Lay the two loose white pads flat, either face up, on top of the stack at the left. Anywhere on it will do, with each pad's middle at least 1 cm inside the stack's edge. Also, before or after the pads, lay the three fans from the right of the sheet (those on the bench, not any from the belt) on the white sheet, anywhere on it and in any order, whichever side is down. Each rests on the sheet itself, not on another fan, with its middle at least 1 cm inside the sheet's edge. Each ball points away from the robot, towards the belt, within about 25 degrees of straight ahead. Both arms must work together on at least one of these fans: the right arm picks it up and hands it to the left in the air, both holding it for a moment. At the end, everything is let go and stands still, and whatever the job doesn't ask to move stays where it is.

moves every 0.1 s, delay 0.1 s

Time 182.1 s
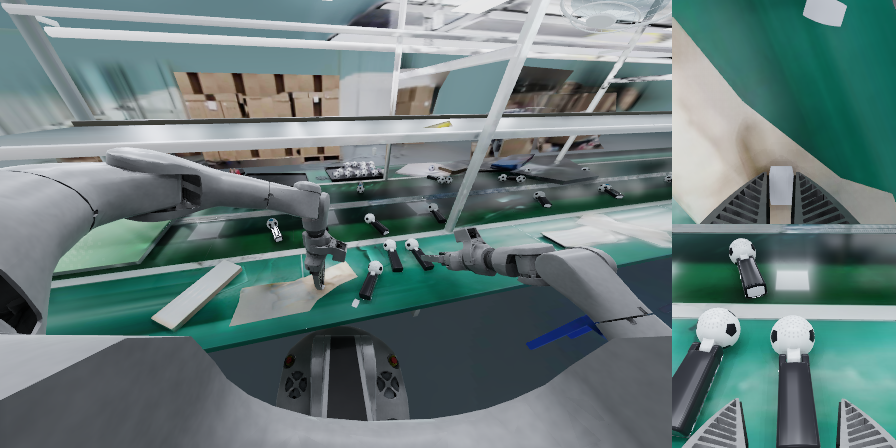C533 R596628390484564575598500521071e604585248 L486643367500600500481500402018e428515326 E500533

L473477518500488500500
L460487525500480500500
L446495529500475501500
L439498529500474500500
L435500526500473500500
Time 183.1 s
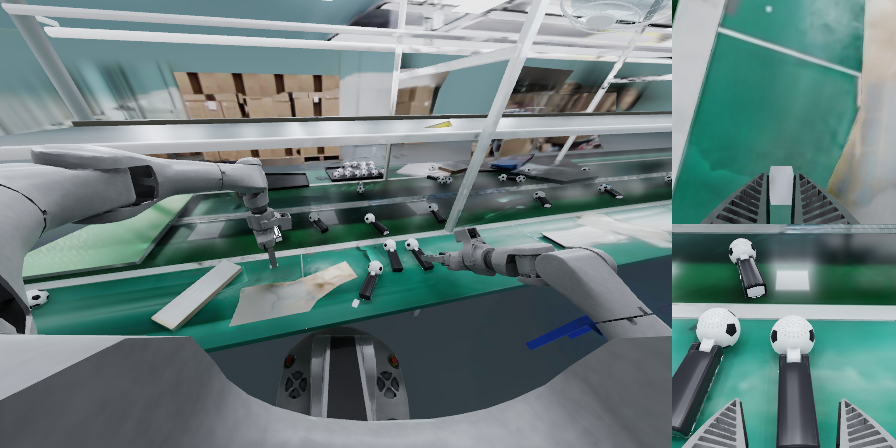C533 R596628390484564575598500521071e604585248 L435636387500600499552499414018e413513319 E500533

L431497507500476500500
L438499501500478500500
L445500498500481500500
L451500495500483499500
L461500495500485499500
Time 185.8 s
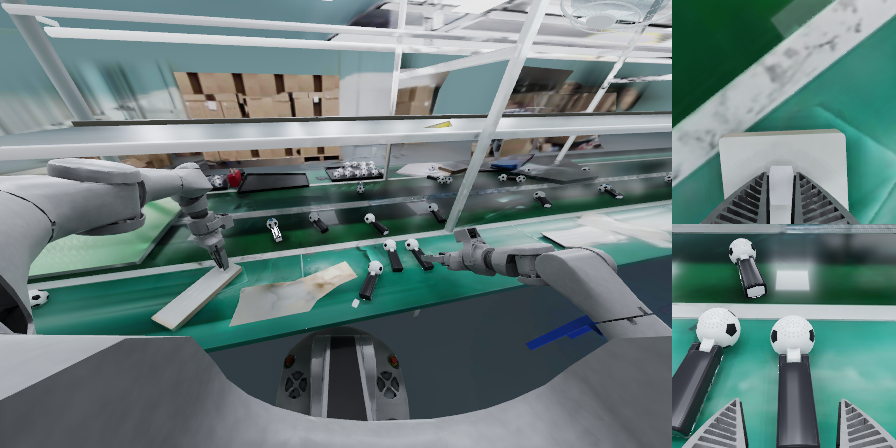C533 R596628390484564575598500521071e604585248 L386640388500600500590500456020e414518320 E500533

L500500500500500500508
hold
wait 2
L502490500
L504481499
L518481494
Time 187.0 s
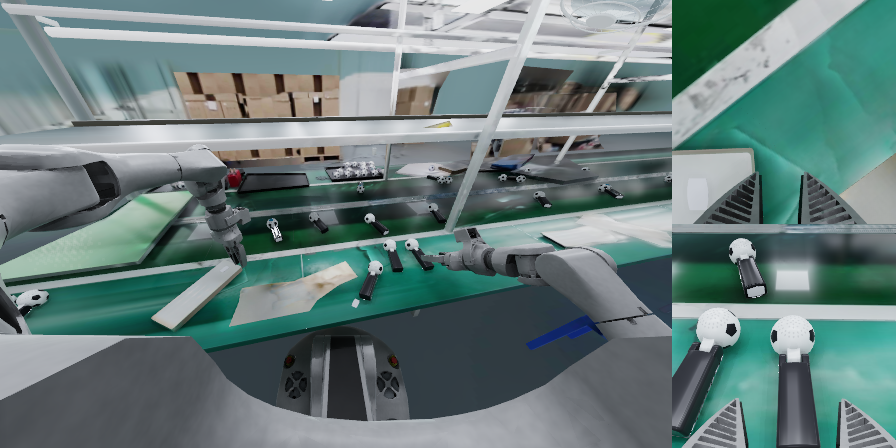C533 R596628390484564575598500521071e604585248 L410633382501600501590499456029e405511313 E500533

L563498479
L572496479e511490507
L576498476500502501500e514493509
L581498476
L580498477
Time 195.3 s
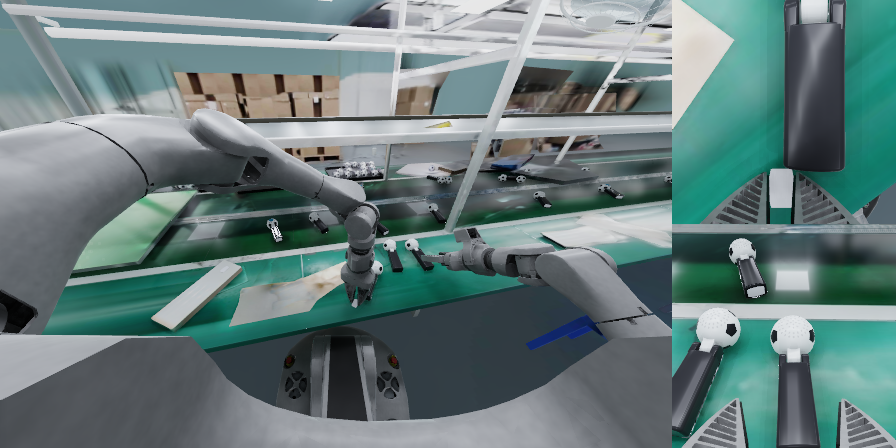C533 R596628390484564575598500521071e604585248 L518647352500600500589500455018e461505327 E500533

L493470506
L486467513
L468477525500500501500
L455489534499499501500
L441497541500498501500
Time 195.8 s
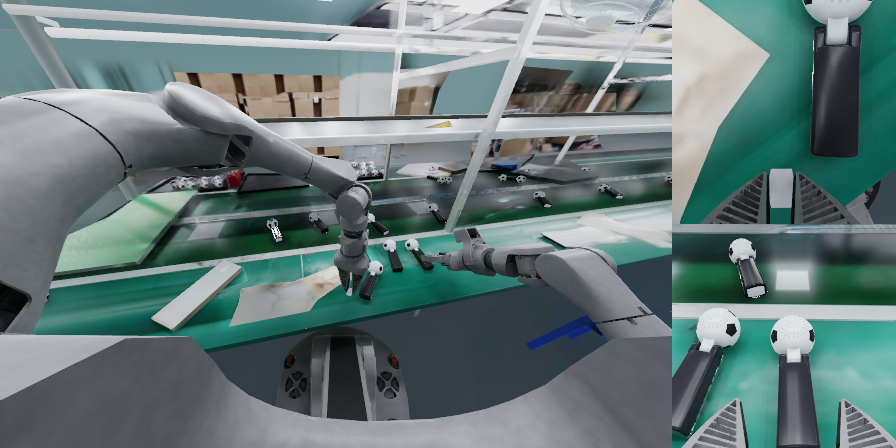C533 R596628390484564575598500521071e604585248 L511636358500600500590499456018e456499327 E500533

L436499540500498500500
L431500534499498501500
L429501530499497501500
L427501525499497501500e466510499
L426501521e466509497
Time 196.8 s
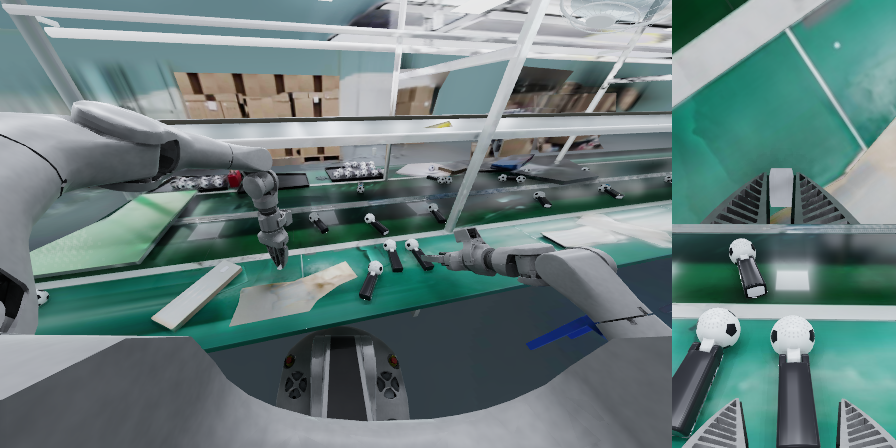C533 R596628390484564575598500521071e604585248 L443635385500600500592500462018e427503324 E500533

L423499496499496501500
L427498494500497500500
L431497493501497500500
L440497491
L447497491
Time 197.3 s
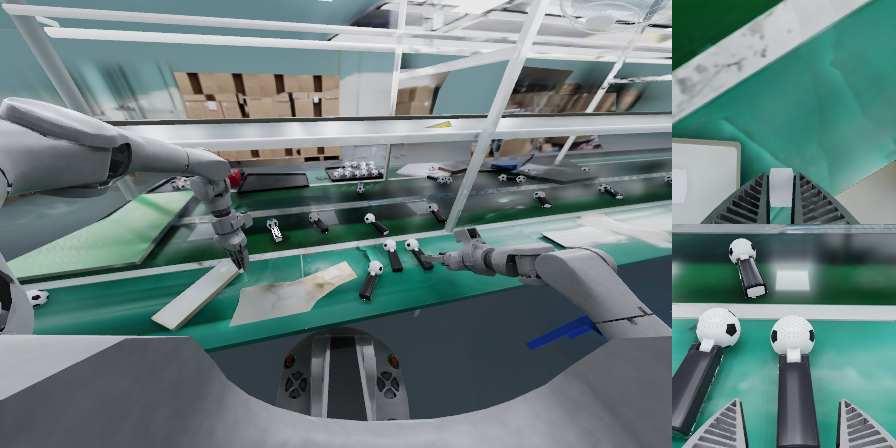C533 R596628390484564575598500521071e604585248 L407636382500600499594500466018e415502319 E500533

L455497491501499500500
L460497492
L468498494501498500500
L473500496
L479501497
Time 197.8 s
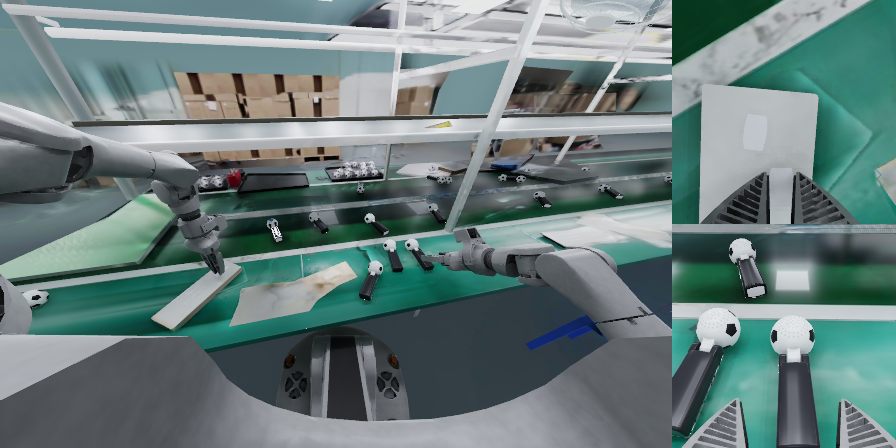C533 R596628390484564575598500521071e604585248 L388635377501600499595499468018e408502315 E500533

L483503497
L489507498
L492511498
L496511498
L498510499
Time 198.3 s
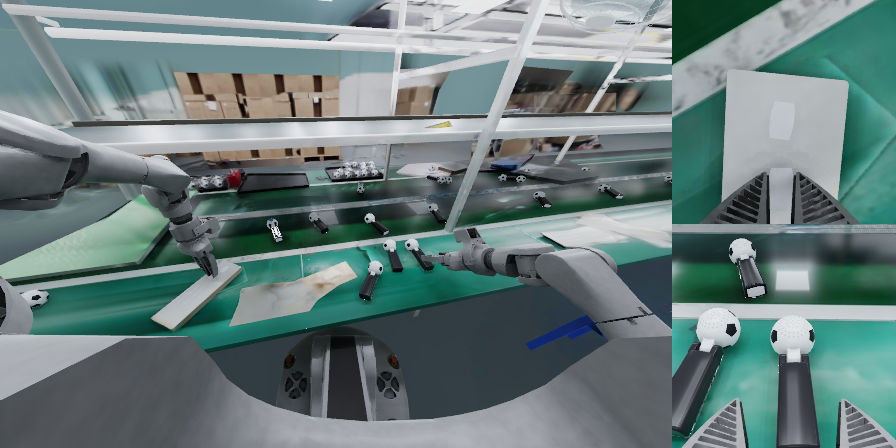C533 R596628390484564575598500521071e604585248 L382638376501600500595499468018e407504315 E500533

L499506500
L499502501
hold
hold
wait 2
R501508504 L500500501500500501514
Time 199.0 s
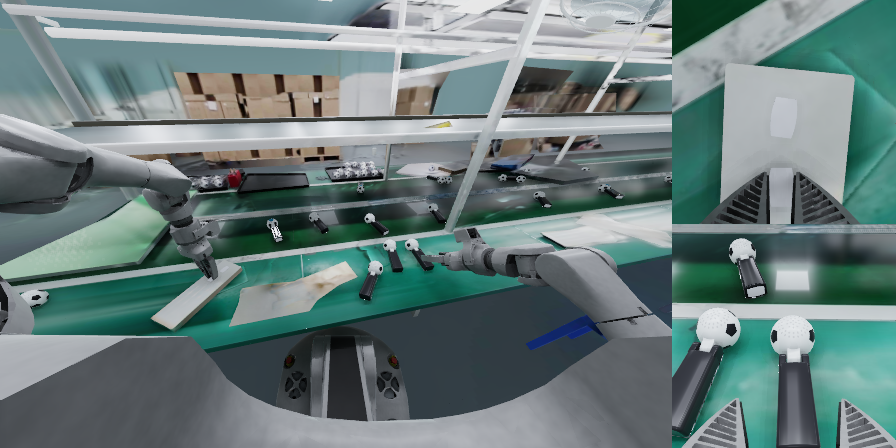C533 R596628390484564575598500521070e604585248 L382640375500600499595499468018e408506315 E500533

R502516508500498500500 L500500501500500501513
R503521513500497500500 L501500499500500500508
R505522516501497500500 L501501498
R504520516 L500494499
R503518514 L500487500
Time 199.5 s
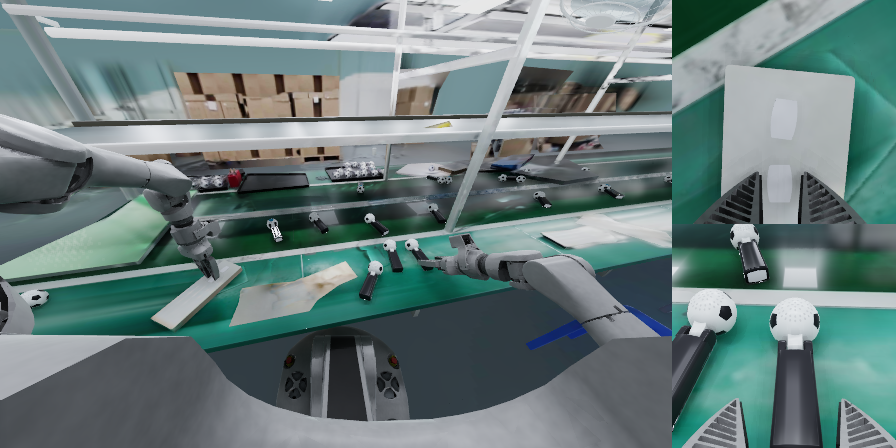C533 R596638394480565574597501525070e605585250 L382640376500600500595500468029e407505315 E500533

R500513511 L502476501
R499510509 L503468500
R499504506500500500460 L510467502500500500517
R500500504500500500460 L516470504500500501517
R500499502500500499460 L518478504500500501519
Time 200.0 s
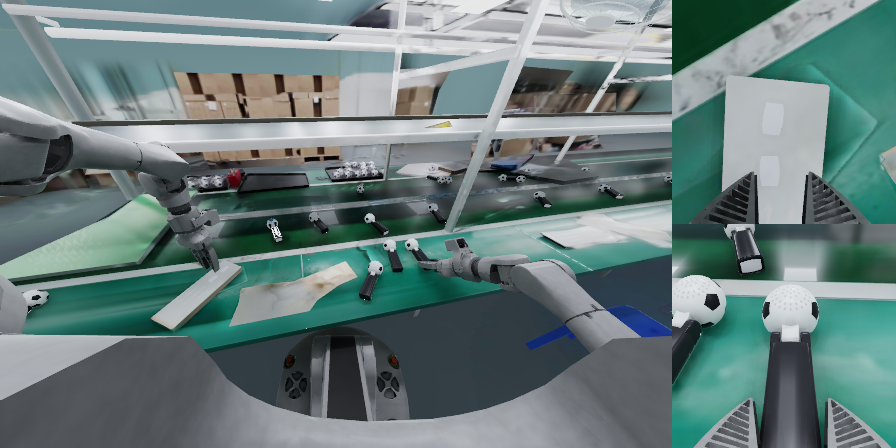C533 R596644398480564574597501525050e603586253 L385628376500600499595500468040e407498312 E500533

R500501500500500499460 L519483505500500500512
R500500501500500500460 L514489503500500500511
R500499501500500500460 L511491502500501500507
L505495501
L502498501
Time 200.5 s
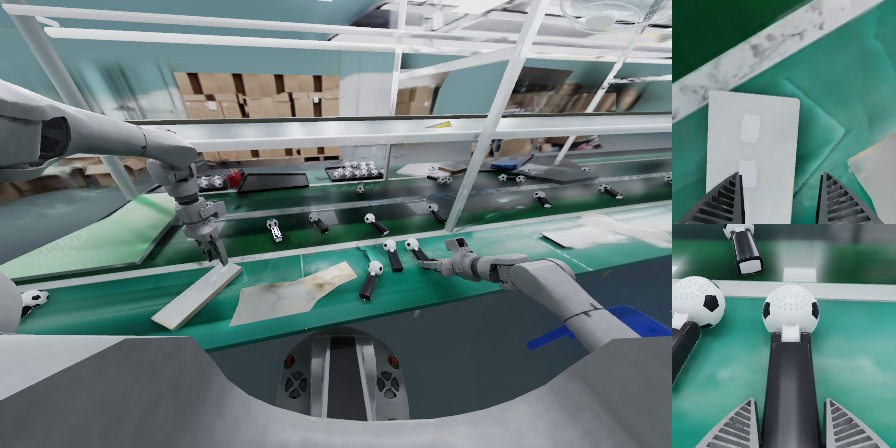C533 R596644398481565574597500525049e603586253 L392622377500600499595500468058e408494312 E500533

hold
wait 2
R499491500 L508498500501498499500
R499482500 L515497499501496498500
R500464501 L526496497502492497500
R499453500 L536495497504490496500
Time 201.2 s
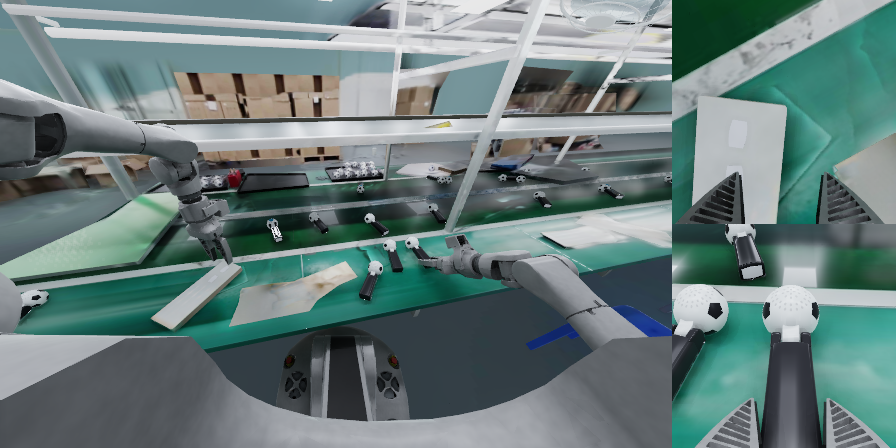C533 R596639398481565574597500525049e604585254 L398620378502600501596498472059e406493310 E500533

R486456498503498499490 L544495493504488495500
R474467494504497498490 L547494492504486494500e483493481
R455484487505496497490 L551492496505485494505e485491480
R443496484507495495490 L553488502508485494505
R435503481507494495490 L553489502508486494500
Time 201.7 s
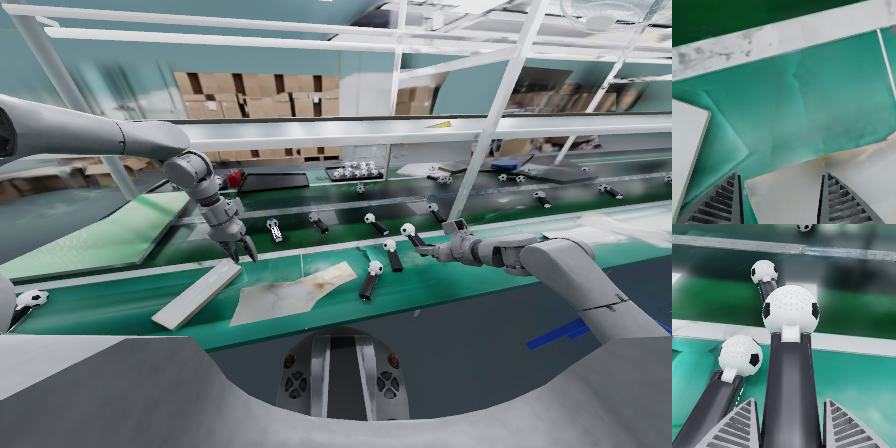C533 R584623396481561577596494529049e603586251 L423617375512599510599489495061e398491302 E500533

R435500482508494496490 L553490500507485494500
R436499482509494496490 L553490500506485494500
R437499482509494495490 L553491499506485493500
R437499482508494495490 L553492498506485493505
R438498484508494496490 L554492496506485493505
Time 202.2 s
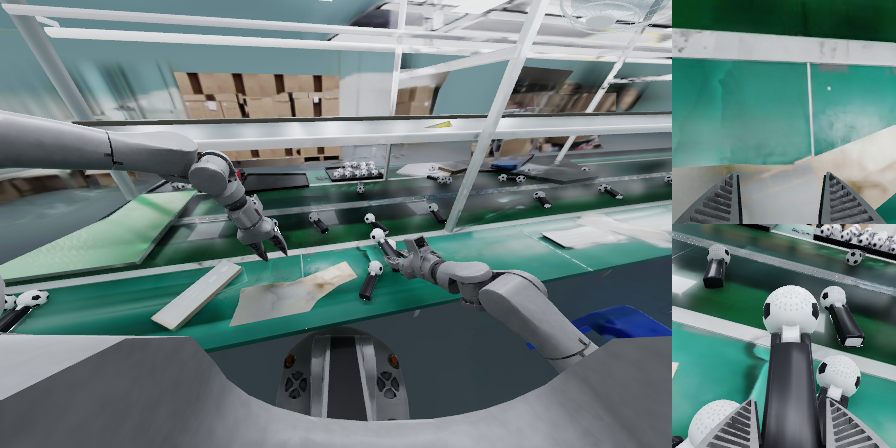C533 R551624387478552583591479537049e596590239 L451612375519595525596477518063e392491295 E500533

R438497485509494496490 L555492496506485493500
R439496485509495495490e484506492 L555493496505485493500
R443493488509495496490e483507496 L551495497504486494500
R447493490508495497490 L548497498504487495500
R457495492507496497490 L542500502503491497500
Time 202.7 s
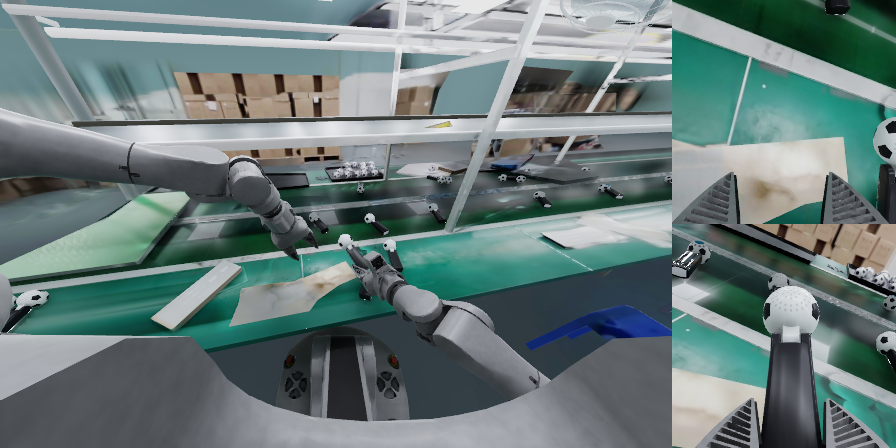C533 R520624378474542587584466542049e589593235 L478607374522589539584463538066e396491299 E500533

R465497494506497497490 L539502506502495498500e523512529
R476497498504498498490 L532504510e520514524
R482497499503499499490 L523511508
R492497500 L516507508
R498500500 L511504507
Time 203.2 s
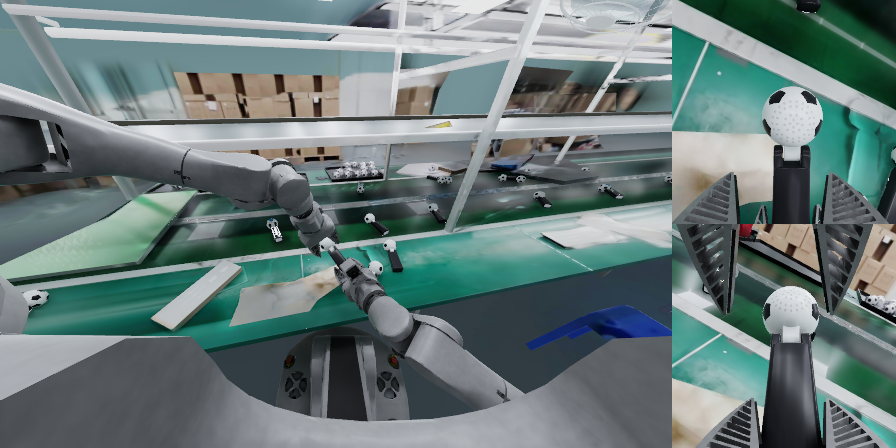C533 R506623375471537588580459543049e585594236 L495607379522587543581459542066e406494311 E500533

L504503504e503508505
L501502502e498508501
L498503500
L498502501
L498500502
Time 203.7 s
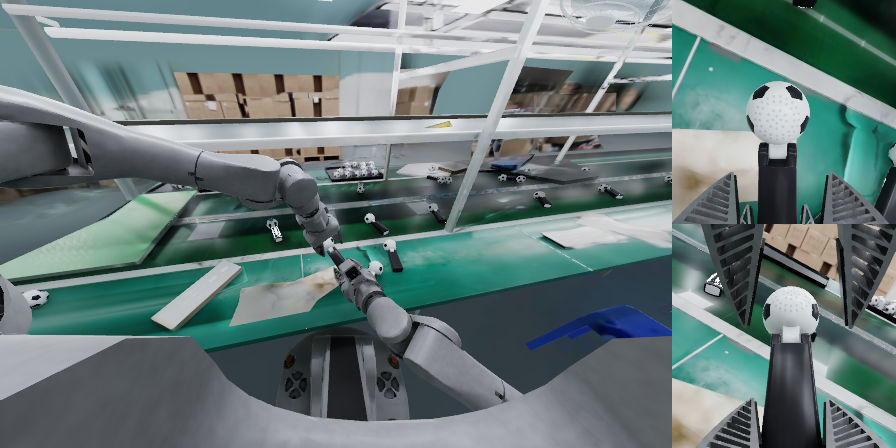C533 R506623375471537588580459543049e585594236 L497608380522588543581459543066e408496313 E500533

L498500502
hold
hold
hold
L501510504
L503519508501501500500
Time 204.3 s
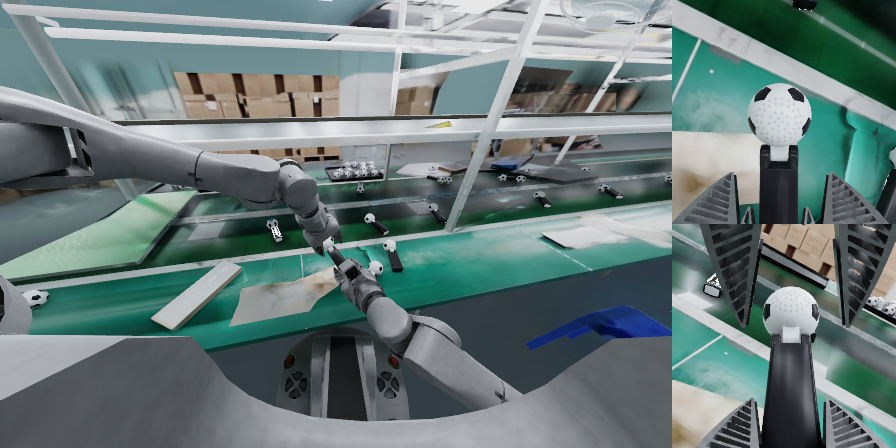C533 R506623375471537588581459543049e585594236 L497608381521588543581459543066e409497314 E500533

L505526509
L506529508
L505524506e505521508
L505518504e503519505
L502512499
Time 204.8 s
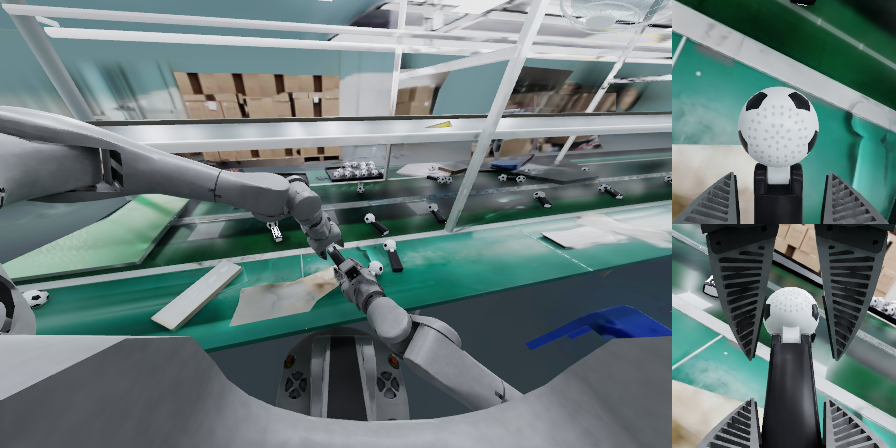C533 R506623375471537588581459543048e585594236 L499618386522587544581459542066e412503317 E500533

L501506498
L501501499500501500493
L501500500500501500493
L501500500500501500486
L501500500500500500486
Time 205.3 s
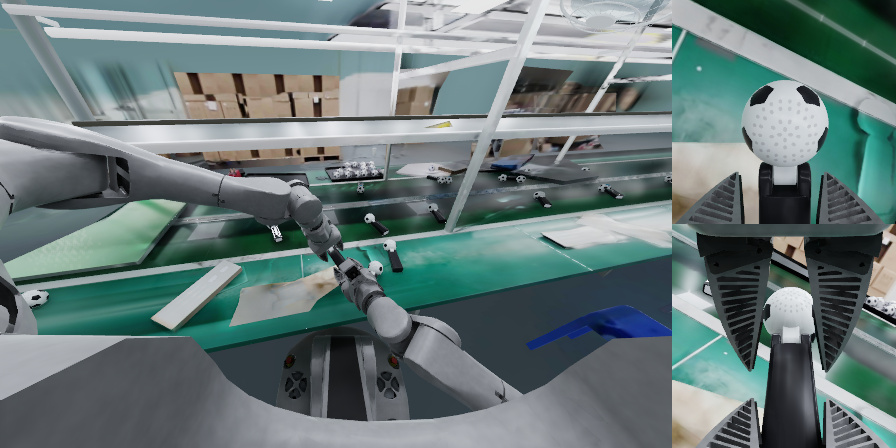C533 R506623375471537588581459543048e585594236 L499621386521587544581459542057e412506318 E500533

L501499500500500500486
L501499500500500500486
L500500499500500500486
L499501499500500500486
L499501499500500500493
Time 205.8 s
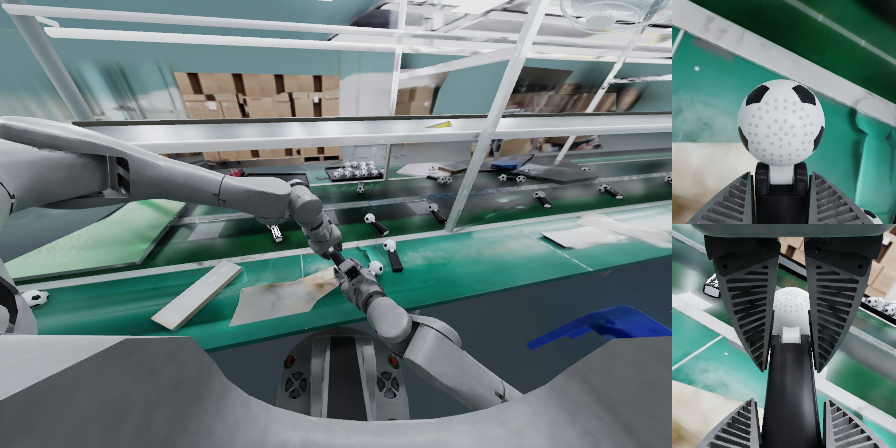C533 R506623375471537588581459543048e585594236 L499620386522587544581459541041e412506318 E500533

L500501499500500500493
L500501499500500500493
hold
hold
hold
R500500500500500500522 L499501500500500500460
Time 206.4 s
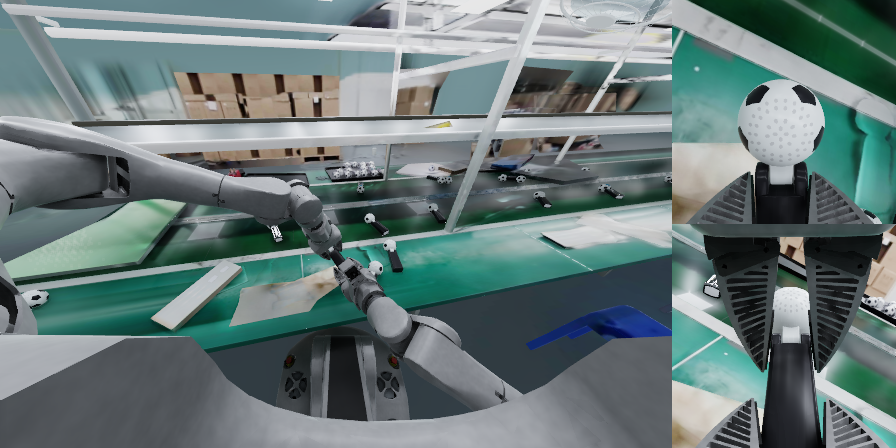C533 R506623375471537588581459543048e585594236 L499620386522587544581459541041e412506318 E500533

R500500500500500500522 L500501500
R500500500500500500521
hold
hold
hold
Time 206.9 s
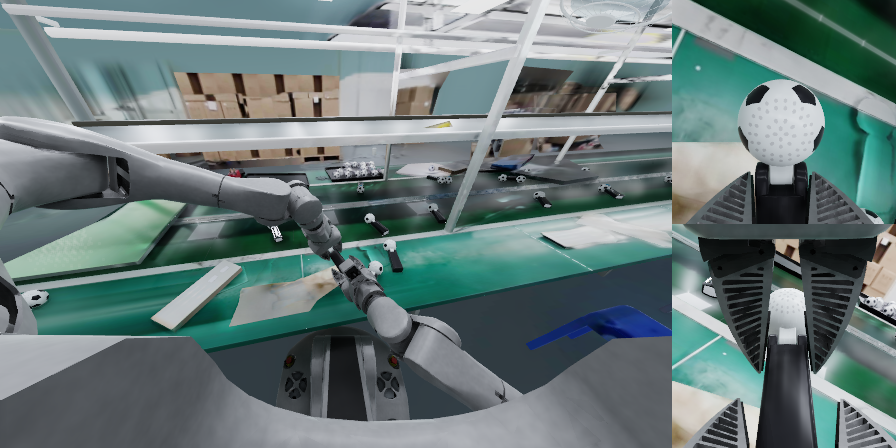C533 R506623376472537589581459543069e585594235 L499621386522587544581459541041e412506318 E500533

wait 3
R503497490
R506493481
R515491471498503501500
R523492465496505502500
R520499471492512507500 L490500498
R516506479488518511500 L481500497
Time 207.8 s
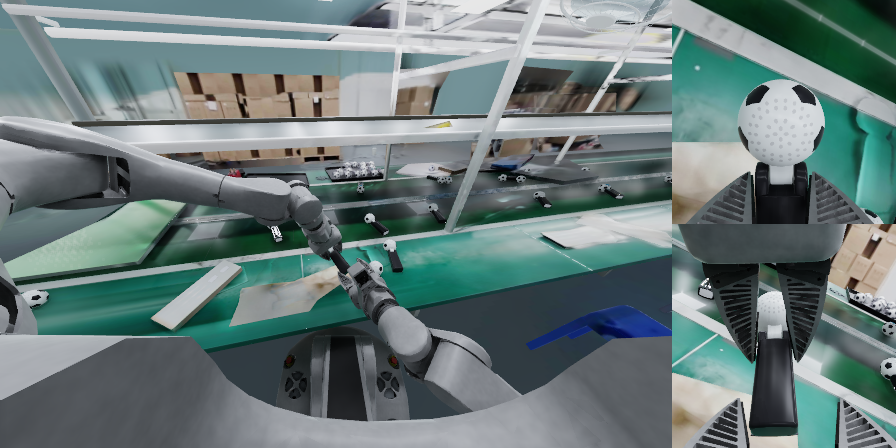C533 R513618366476538589584462539069e585592226 L499621386522587544581459542041e411506317 E500533

R514506487487521513500 L465502490498503502490
R515505491488522513500 L453502486497505503490
R515506493488522513500 L444505480494510505490e464495467
R515507494487522513500 L442507476492514508490e470495469
R507505496492513509500e456495501 L461506484494509506490e484496482
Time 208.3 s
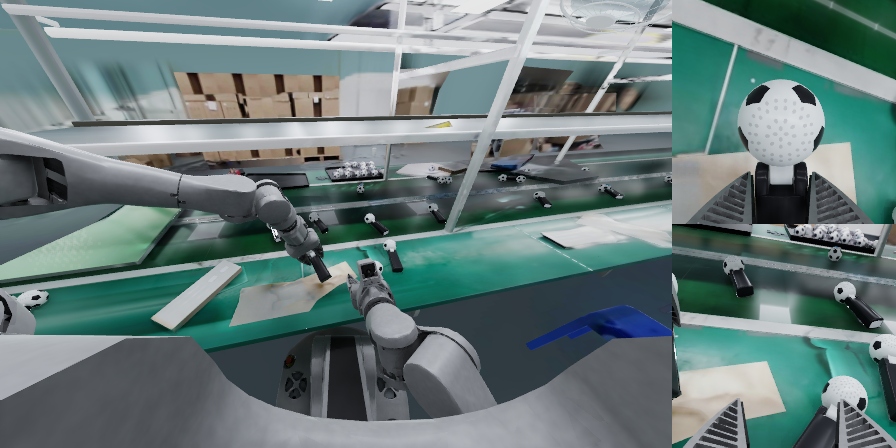C533 R522620361500552585598485509069e560593218 L479623379521591536587466535041e399504308 E500533

R498503497497504504500e489499503 L486501495498502502490e495498494
R498503498e505503504 L498499499e499499499
Re507503506 Le500499499
R504502501496507505500 L476505487496507504490
R505502501496507505500e476497506 L476505487495507504490e494495492
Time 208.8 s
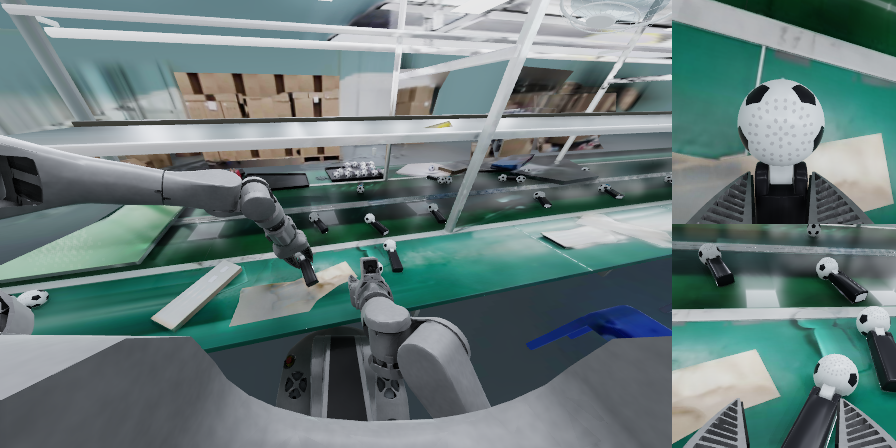C533 R524622360504557582600492501069e552592219 L471624376519593531591471530041e395503304 E500533

R499502499497503503500e491500505 L486501496498503502490e497497496
R498502498e505503506 Le500498499
Re508504506 L500501498e500499500
Re509504505 Le500500500
Re510504505 L501500498e500500500
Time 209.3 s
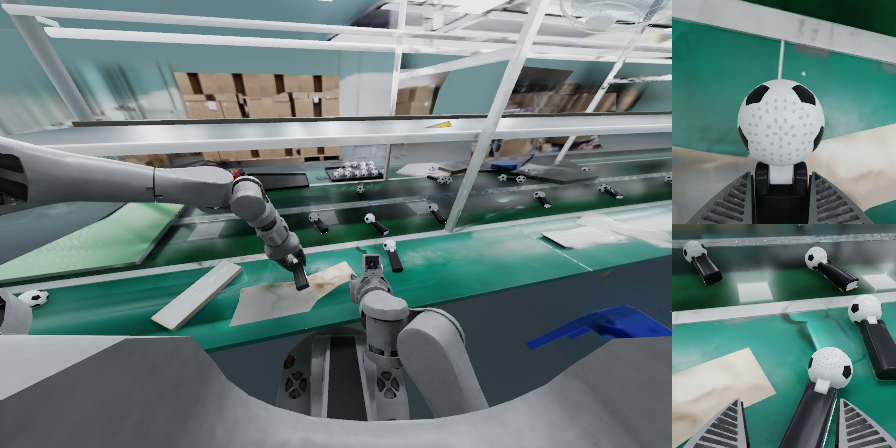C533 R525622360506560580600495496069e548592221 L466625374518594528593475527041e394502302 E500533

Re511504506 Le500500500
Re511504506 Le500500500
R506503500496508504500 L478505488496506504490
R514510503495510505509 L454509477492513508490
R515515505496507505509 L439510475491515510490
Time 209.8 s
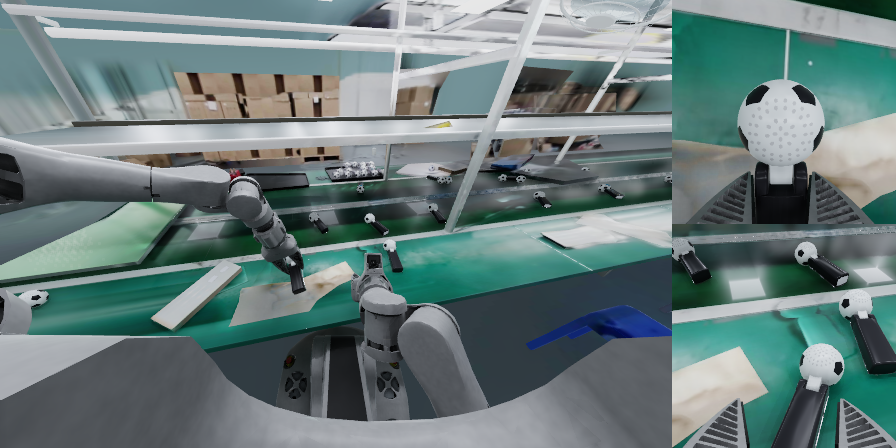C533 R527623360509562578599497490071e547593223 L461626370516596523595478522041e394501301 E500533

R512516506498502502510 L438509475491515510490
R507515506499500501506e494498499 L439510475490516510490e503489500
R503509503e492497498 L447510478491515509490e508488506
R499505497 L456505486493513508490
R499503497 L468509490496509505490
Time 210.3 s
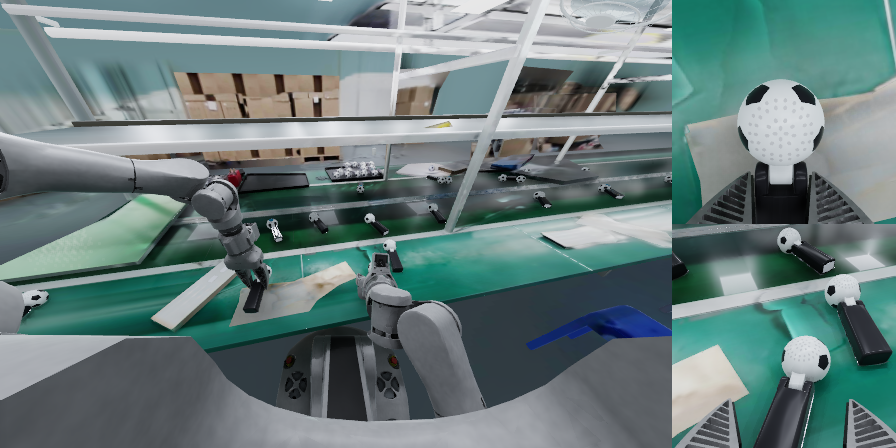C533 R532628364510564576599500487081e543592224 L433632357504600504600496498041e394498300 E500533

R500502498 L475516490497505504490
R500502498 L487523492498502502490
R500502498 L495526496
R499502498 L499521499
L499514501
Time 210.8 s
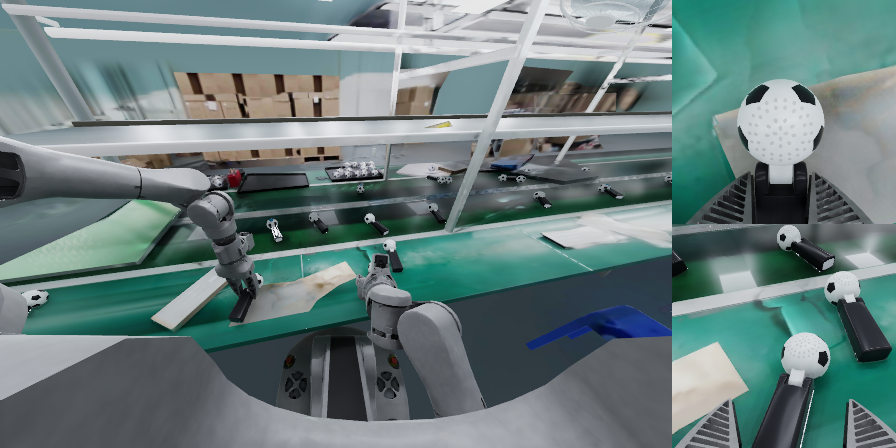C533 R532629363511564576599500486081e543592224 L425641354500600500600500490041e395501302 E500533

L499507502
L499503503
L499501503
L499500503
L499500504
L499500504
L500500503
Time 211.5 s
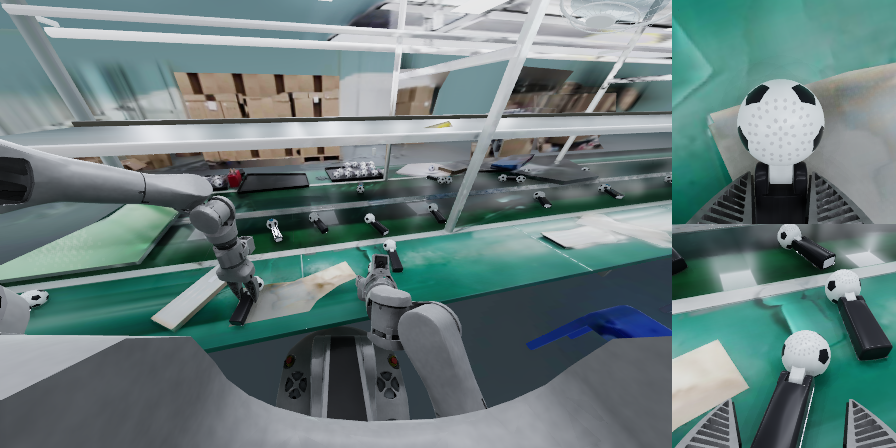C533 R532629363510564576599500487081e543592224 L425643353500600499600500491041e395502303 E500533

hold
hold
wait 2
R500506506500501501500 L500500500500500500522
R500514511 L500500500500500500522
R499519516500502501500 L500500500500500500521
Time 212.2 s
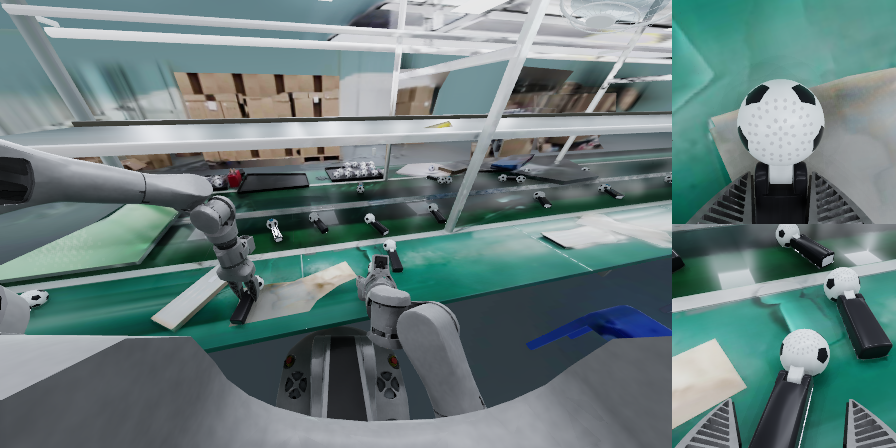C533 R533631364511565576599500486081e543592225 L425643354500600500600500491049e395502303 E500533

R499521517 L500501500500500500505
R500520516 L500492500
R501519514 L499483500
R502515510e495499503 L498466498
R503511508e493498501 L495454497
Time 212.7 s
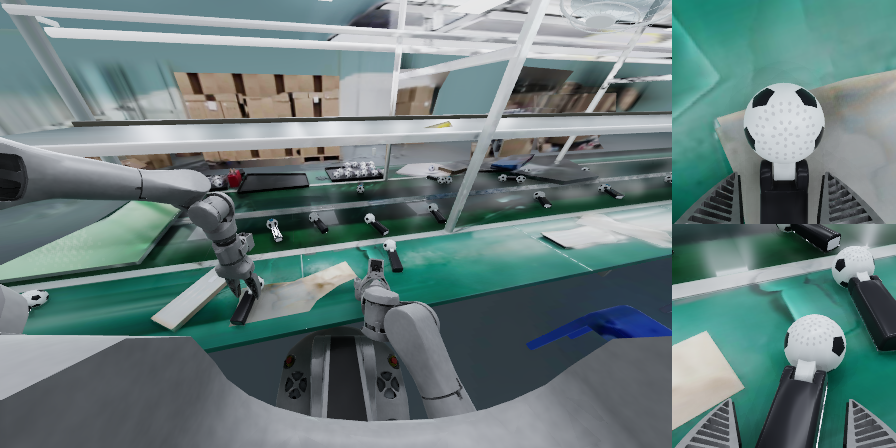C533 R532641371511565575599501485081e544593229 L424639354499600500600501491061e394500301 E500533

R500506503500501500460 L482456494
R500502500500501500460 L471463491
R500499500500500500460 L468475488
R500500499500500500460 L468483489
R500500499500500500460 L475491491e495492487
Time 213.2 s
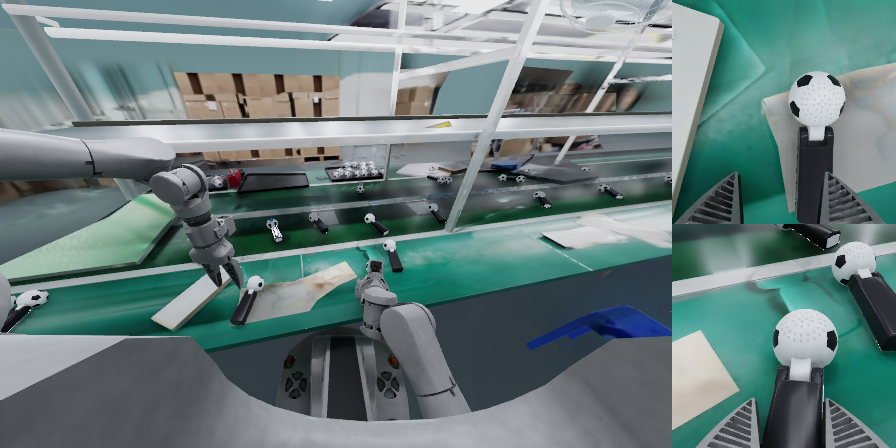C533 R533643373512565575599501484048e542593229 L414622351499600500600501491061e389495291 E500533

R500500499500500500460 L484493493e499490492
L492490503
L497495501
L499500498
L499500497
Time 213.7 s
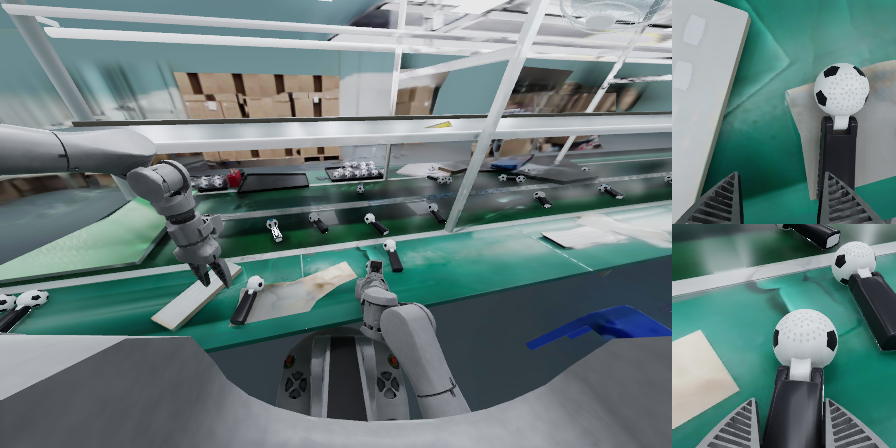C533 R533643372512565575599501484048e542593229 L408619349499600501600501491061e387492287 E500533

L499500497
L499501497
hold
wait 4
R500494502500496500490
R499488503500492500490
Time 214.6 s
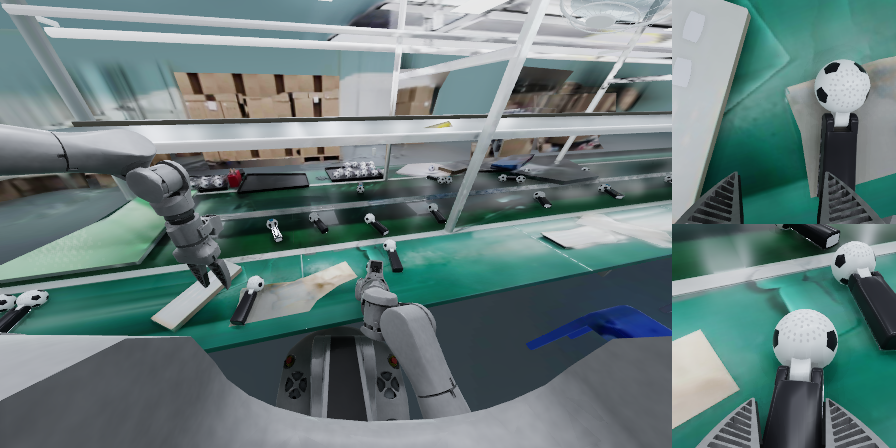C533 R533643372511565575599501485048e543593229 L408620349500600500600500491061e387493287 E500533

R497480504501487500490
R493475505501482500490
R484476503501482499490
R474478501501484499490
R454487496500484500490
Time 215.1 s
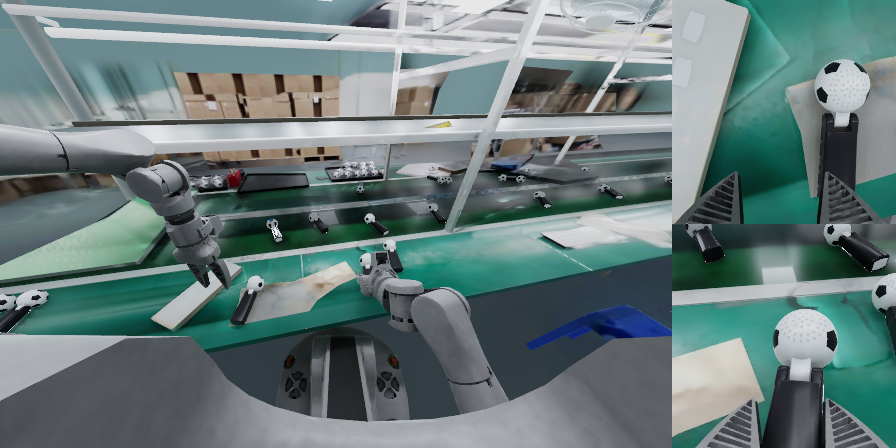C533 R528635373492565576600501509047e553596234 L408620349500600500600500491061e387493287 E500533

R441493492500485500490
R435497490500485500490
R436499491501485500490e505502517
R441500492501486500490e507502520
R447499494501488500490
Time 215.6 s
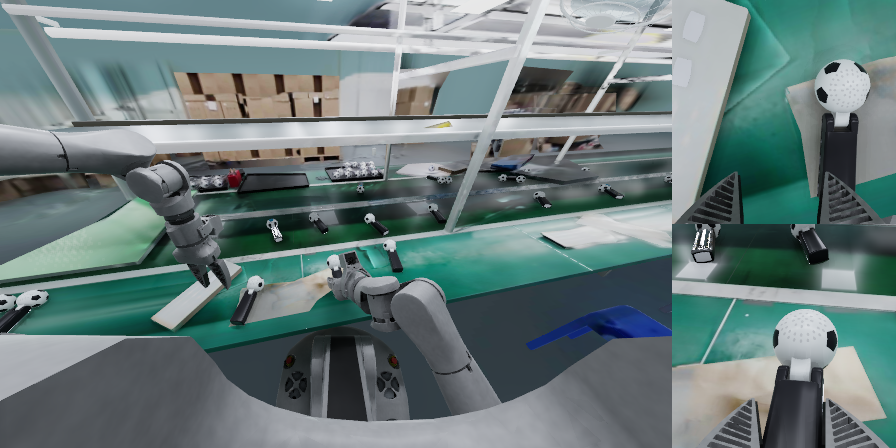C533 R498633367473565571593501536047e555597240 L408620349500600500600500491061e387493287 E500533

R460504497501491500490
R467510498500493500490
R483517500500497500490
R494520503
R500518503e515501502
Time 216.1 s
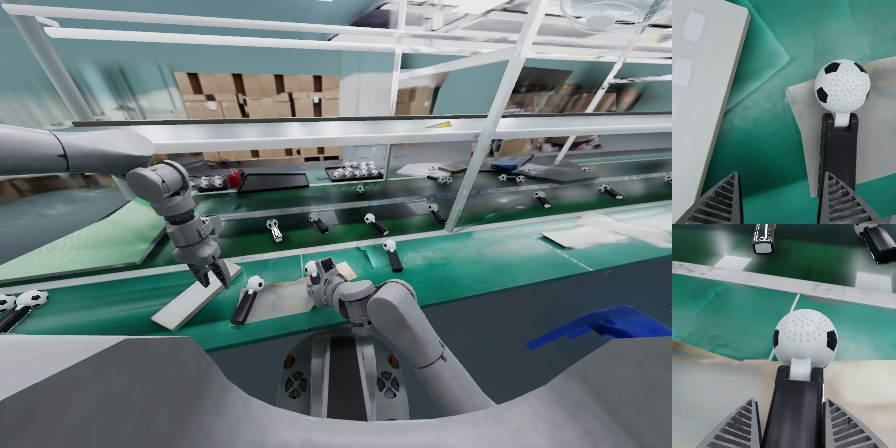C533 R482638365464565567589501546047e557598245 L408620349500600500600500491061e387493287 E500533

R500514500e514501502
R501506502
R499501502
R498499501
R498499500
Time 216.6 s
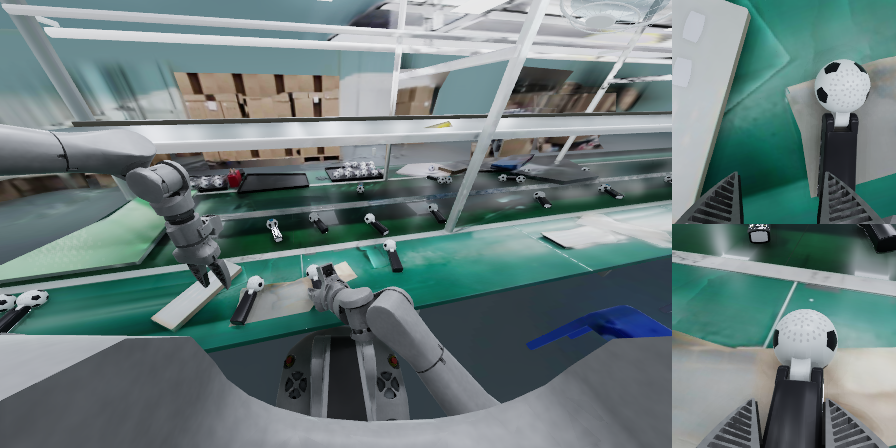C533 R483643365465565567589500546047e560598245 L408620349500600500600500491061e387493287 E500533

R498499500
R497499500
R498499501
hold
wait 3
R500500500500500500522
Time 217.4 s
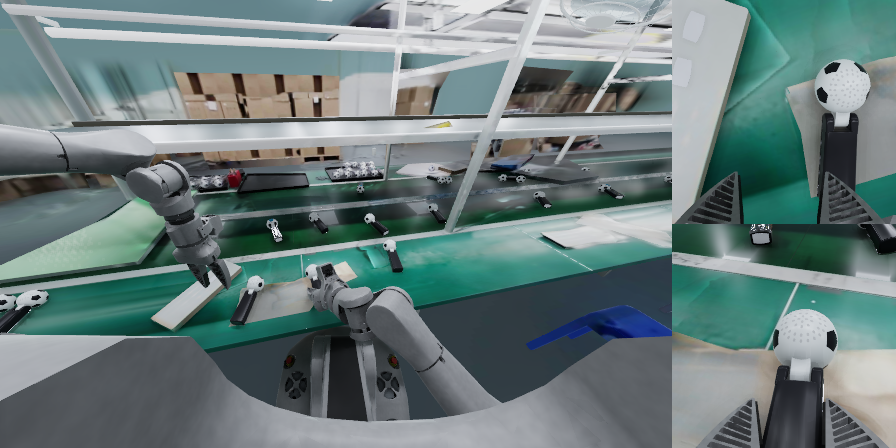C533 R482643365464565567589500546047e561598245 L408620349500600500600500491061e387493287 E500533

R500500500500500500522
R500500500500500500521
hold
hold
hold
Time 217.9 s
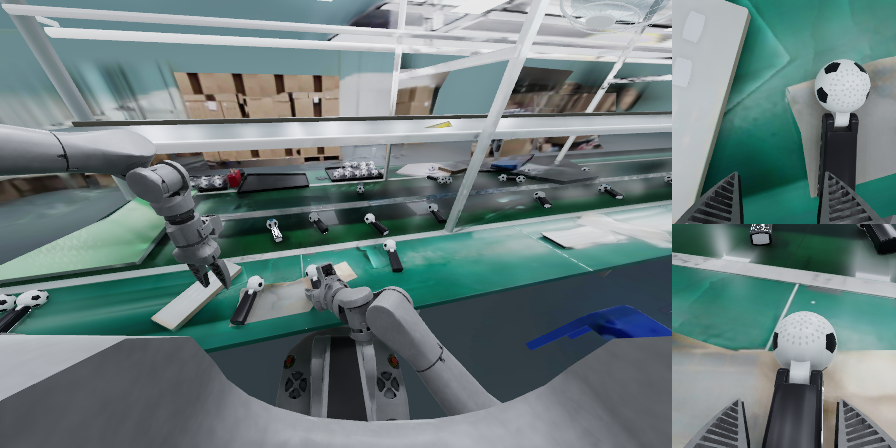C533 R482643366464565567589500546068e560598246 L408620349500600500600500491061e387493287 E500533

hold
R501491497
R502482495
R509469495
R515462493
R530470502500503500500
R542482510500505500500e511501504
